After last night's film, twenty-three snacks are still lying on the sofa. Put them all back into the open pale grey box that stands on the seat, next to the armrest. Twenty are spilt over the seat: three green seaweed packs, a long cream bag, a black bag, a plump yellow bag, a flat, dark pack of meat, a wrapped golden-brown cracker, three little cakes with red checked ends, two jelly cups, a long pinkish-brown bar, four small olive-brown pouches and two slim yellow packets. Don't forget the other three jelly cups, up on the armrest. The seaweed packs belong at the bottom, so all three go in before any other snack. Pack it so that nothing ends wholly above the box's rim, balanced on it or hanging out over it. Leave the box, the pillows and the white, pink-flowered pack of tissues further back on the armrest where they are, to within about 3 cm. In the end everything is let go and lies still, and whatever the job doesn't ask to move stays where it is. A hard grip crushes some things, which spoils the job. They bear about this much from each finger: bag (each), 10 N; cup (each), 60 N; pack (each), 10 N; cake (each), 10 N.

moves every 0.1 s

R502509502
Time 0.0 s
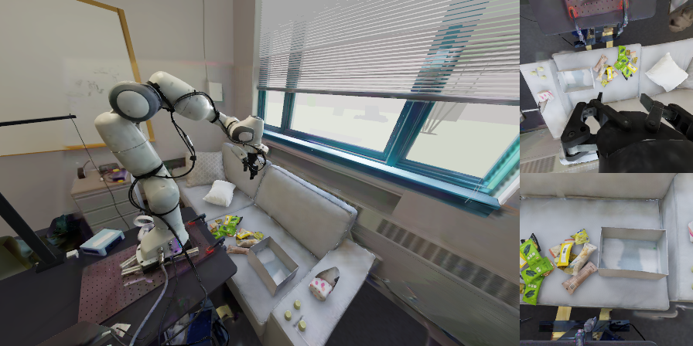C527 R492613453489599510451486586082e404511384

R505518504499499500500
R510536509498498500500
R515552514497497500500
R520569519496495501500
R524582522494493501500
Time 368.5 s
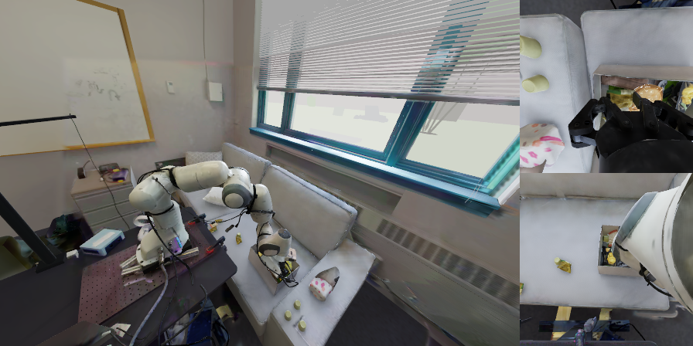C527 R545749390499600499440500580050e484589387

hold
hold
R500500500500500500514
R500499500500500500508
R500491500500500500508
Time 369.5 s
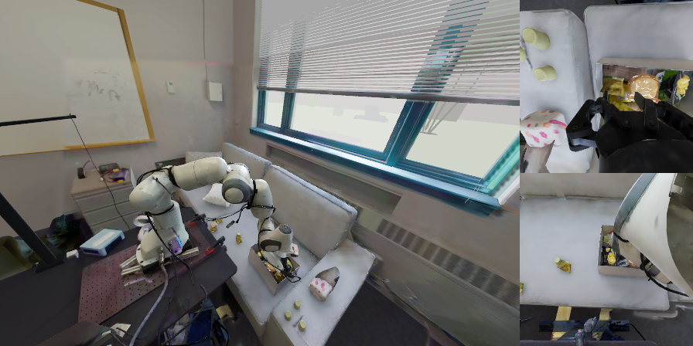C527 R549741394503600500440501580065e484583390

R481448567498501505522
R478455580497502507513
R477461585495502507505
R478465582494503507500
R481466577493503506500
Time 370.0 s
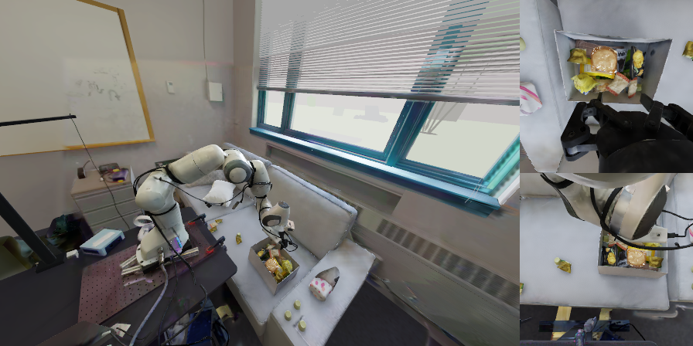C527 R546729424499600500438499579082e480573406

R486467573493503505500
R490469566494503505500
R493472561494504504500
R495476548495504504500
R497480539495504503500
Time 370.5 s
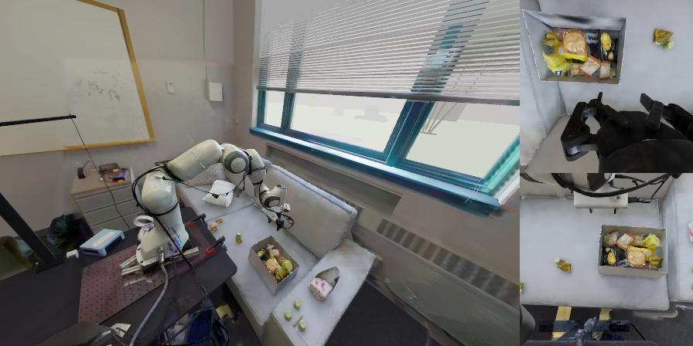C527 R542719457494600497438499578082e473570422

R498485525495504502500
R500489515495503502500
R500493503496503502500
R501496496496503502500
R501499492496504501500
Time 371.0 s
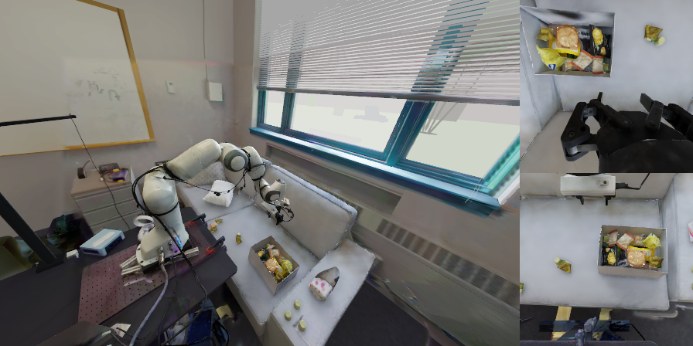C527 R542715465493600496438499578082e471570425

R500499491496504501500
R499500492497503501500
R499499493497503501500
R500499494497502501500
R500499496498502501500
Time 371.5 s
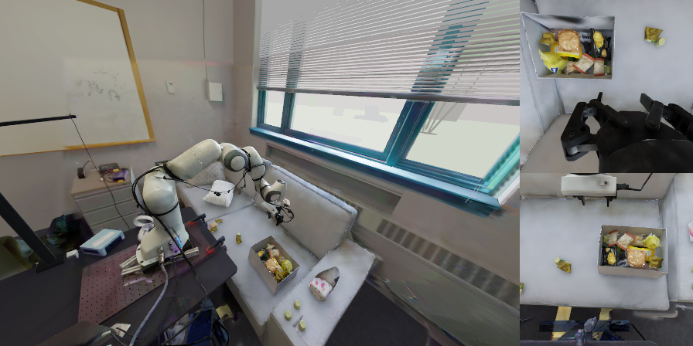C527 R542715463492600494440500580082e471570425

R500499498
hold
hold
hold
R491504499500495500490
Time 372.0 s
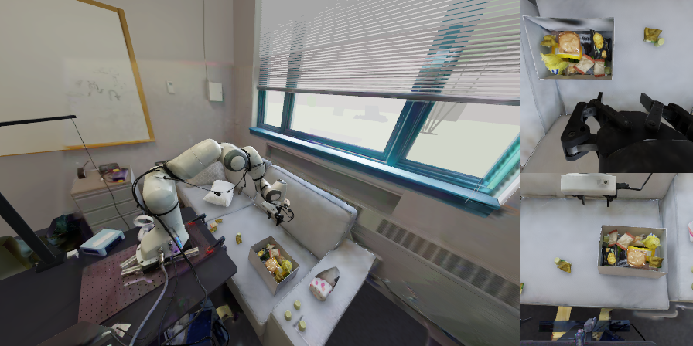C527 R542715463492599494441500581081e471570426

R483509500500492500490
R465517500501481500492
R451523501503471501500
R442526502505462501500
R438525502506457502500
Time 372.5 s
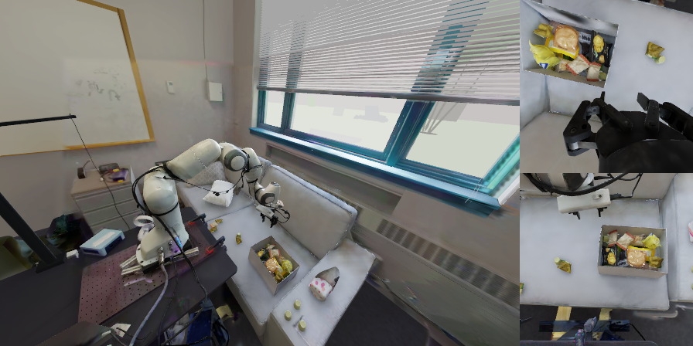C527 R529723463492599491422499562072e470570427

R440522501507454502500
R443519501507453502500
R445518502507452502500
R446517503508452502500
R445518504508452502500
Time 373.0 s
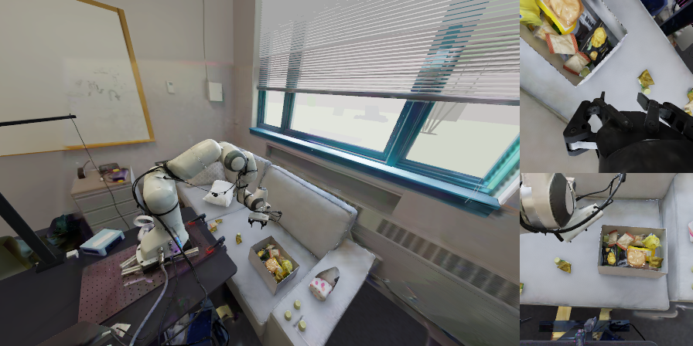C527 R510733463494599490401495509072e469571429

R443519504508453502500
R439521505507453502500
R436524506507452502500
R437531506506458502500
R440538505506463501500
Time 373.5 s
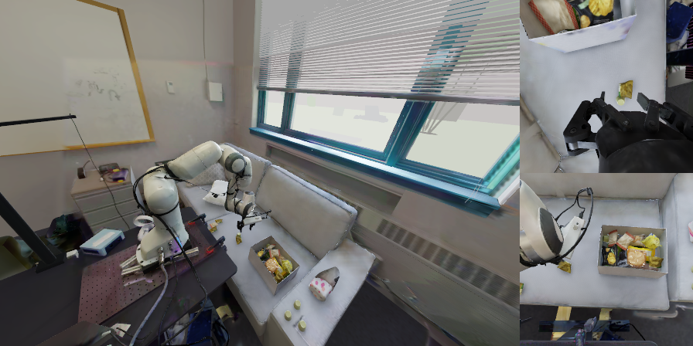C527 R490742464495600492409492460072e468575433

R455541504505475501500
R467543503504485500500
R483535504504492500500
R494528506505495499500
R500516508505497500500
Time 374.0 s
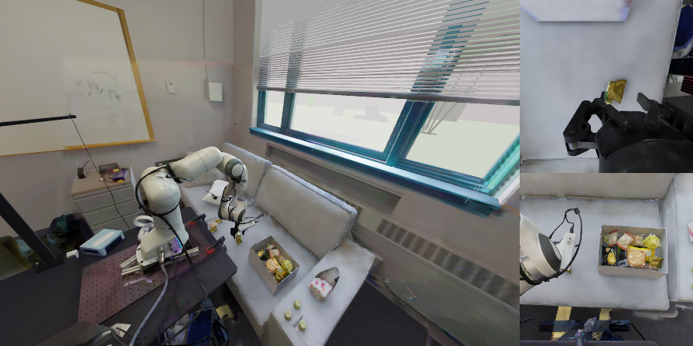C527 R477757463495600491418491443072e464588441

R501507508505497500500
R501501509505497500500
R500498508505497500500
R499497507504498500500
R498498507504498500500
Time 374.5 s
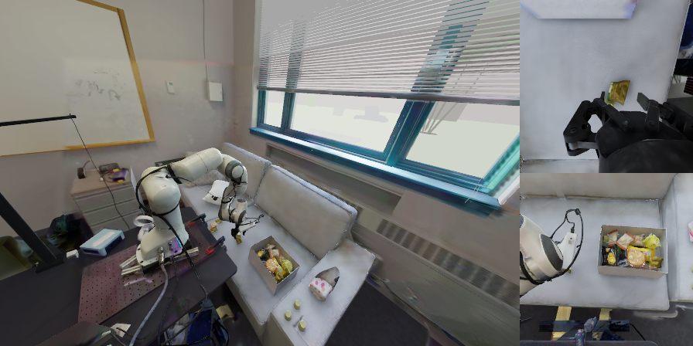C527 R478759464496600492419492442072e464590441

R497498505504498501500
R496498503503499501500
R496499500
R496498499
R497498499
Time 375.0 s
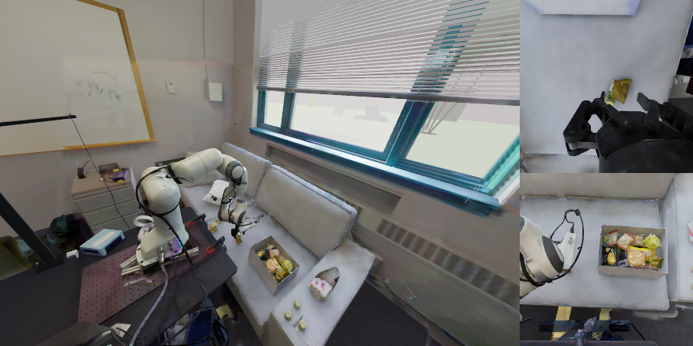C527 R478759465496600495420494441072e464591441

R497498500
R498498501
R499498501
hold
hold
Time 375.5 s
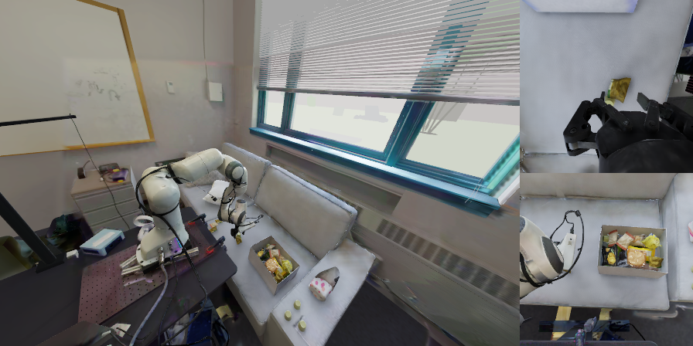C527 R477759465496600496419494441072e464591440

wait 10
R501503500499503500500
R502506500498507500500
R503508500498509500500
R502510501498509500500
R502513503499507500500
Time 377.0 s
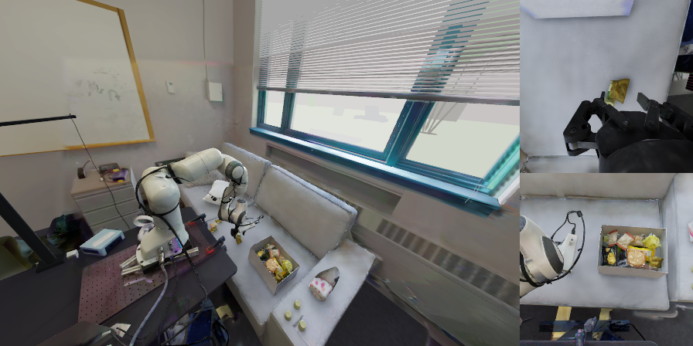C527 R478759464495600495417493444072e464590440

R501516503499505500500
R501518504500504500500
R501520503500504500500
R501521504500504499500
R502521504500504499500
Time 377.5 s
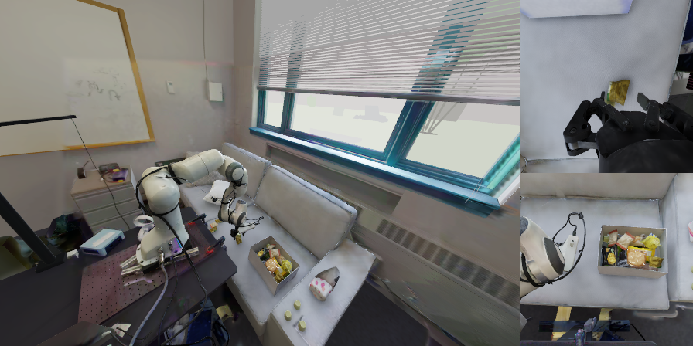C527 R477761463495600494417492445072e465592440

R502522504500503499500
R502520505500503499500
R502520505500503499500
R502520505500503499500
R502520504500503499500
